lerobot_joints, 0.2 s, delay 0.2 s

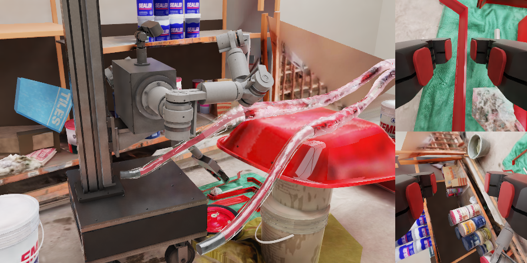R joints -3 96 46 -81 -126 -76 -72, 673 166 845, 51 72 -47, -27 -38 -88, 106. L joints -114 -87 147 -5 88 17 -157, 728 484 51, 64 15 -75, 21 -98 -1, 49. Torso joints 136. Base. Head 0 59. Camera -345 -1512 1218, 38 86 -34, 91 -41 0
{"right_j1.pos": -3.1, "right_j2.pos": 96.0, "right_j3.pos": 46.1, "right_j4.pos": -80.5, "right_j5.pos": -126.3, "right_j6.pos": -75.9, "right_j7.pos": -72.5, "right_grip.pos": 100, "left_j1.pos": -114.4, "left_j2.pos": -86.9, "left_j3.pos": 146.8, "left_j4.pos": -4.7, "left_j5.pos": 87.8, "left_j6.pos": 16.6, "left_j7.pos": -157.5, "left_grip.pos": 46, "t1.pos": 135.9, "forward.pos": 0.0, "left.pos": 0.0, "turn_left.pos": 0.0, "pan.pos": 0.0, "tilt.pos": 59.5}

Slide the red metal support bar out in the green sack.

{"right_j1.pos": -2.5, "right_j2.pos": 96.1, "right_j3.pos": 46.4, "right_j4.pos": -80.0, "right_j5.pos": -126.1, "right_j6.pos": -76.1, "right_j7.pos": -72.6, "right_grip.pos": 100, "left_j1.pos": -114.4, "left_j2.pos": -86.8, "left_j3.pos": 147.0, "left_j4.pos": -4.7, "left_j5.pos": 87.8, "left_j6.pos": 16.5, "left_j7.pos": -157.7, "left_grip.pos": 47, "t1.pos": 132.0, "forward.pos": 0.0, "left.pos": 0.0, "turn_left.pos": 0.0, "pan.pos": 0.0, "tilt.pos": 59.5}
